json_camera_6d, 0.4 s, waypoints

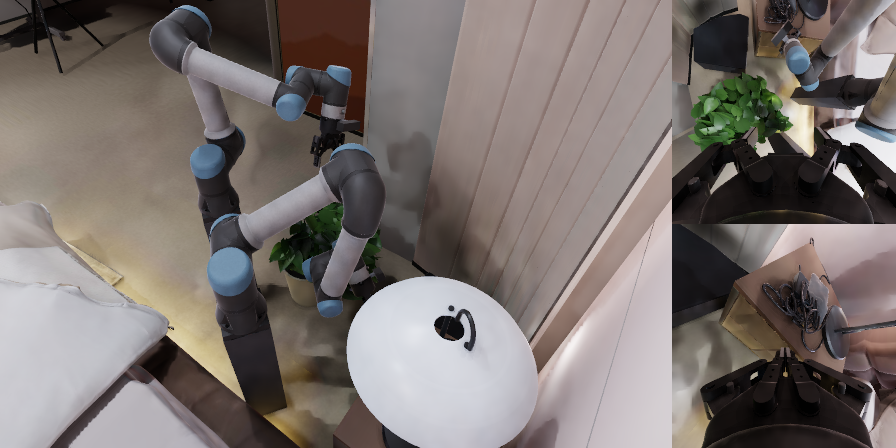R 141 323 1434, 41 91 12, 5 11 -99, 1. L -35 -199 1413, -16 89 42, -59 25 -76, 85. Camera 1660, 0 -70 -72
{"right": {"position": [0.141, 0.323, 1.434], "rotation": [0.913, -0.409, -0.001, 0.050, 0.112, -0.992], "gripper": 0.001}, "left": {"position": [-0.035, -0.199, 1.413], "rotation": [0.789, 0.369, -0.492, -0.594, 0.253, -0.764], "gripper": 0.085}}

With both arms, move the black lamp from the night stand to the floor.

{"right": {"position": [0.132, 0.231, 1.294], "rotation": [0.930, -0.235, -0.283, -0.257, 0.136, -0.957], "gripper": 0.016}, "left": {"position": [0.026, -0.090, 1.369], "rotation": [0.666, 0.338, -0.665, -0.707, 0.002, -0.707], "gripper": 0.079}}
